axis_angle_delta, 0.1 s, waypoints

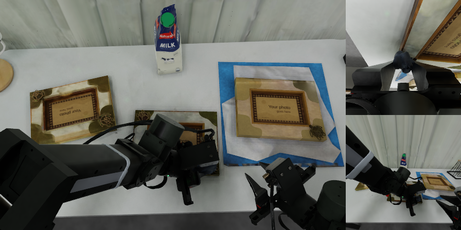R 313 -175 89, 70 53 -47, -61 80 0, 42. L 331 -53 39, 11 -63 -77, 98 20 -2, 28. Camera 152 -5 702, 44 3 -90, 3 -100 -2

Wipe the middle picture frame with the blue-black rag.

right position: 0.0 0.0 0.0; rotation: -0.72 0.12 0.69 0.5; gripper: 4.2
left position: 0.0 -2.8 0.2; rotation: 0.78 0.35 0.52 3.2; gripper: 0.0
